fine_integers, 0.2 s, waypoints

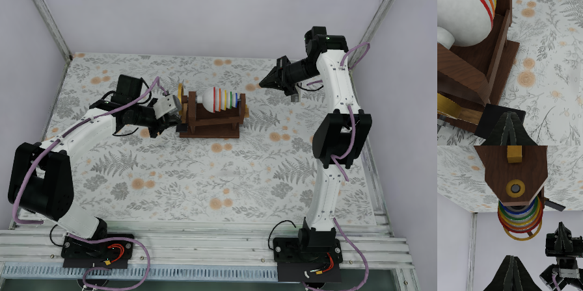R 441 -166 230, 9 78 -62, -100 9 -2, 0. L 339 88 166, 26 -76 -59, -95 -32 -1, 0. Camera -188 -18 956, 49 -2 -87, 1 -100 3
44146,-16633,23042,-15912,17292,7516,0,33901,8849,16587,19606,-14133,9953,0

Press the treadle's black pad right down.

44245,-16483,22634,-15878,17343,7758,0,35119,8910,15275,20218,-13937,9942,0
